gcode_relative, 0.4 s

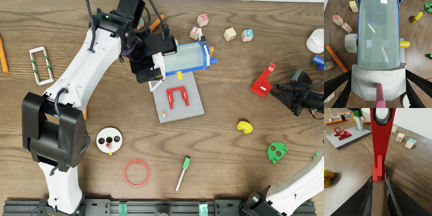R 373 -367 57, 50 71 -50, 82 -57 2, 26. L 410 27 155, 11 -50 -86, -97 -23 1, 94. Camera 40 33 856, 32 -3 -95, 0 -100 4

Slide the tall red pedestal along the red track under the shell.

T1 G91 G1 X6.5 Y8.7 Z-7.1 A0.0 B0.1 C-0.3 S25.3
T2 G91 G1 X0.0 Y0.0 Z0.0 A0.0 B0.0 C0.0 S53.5
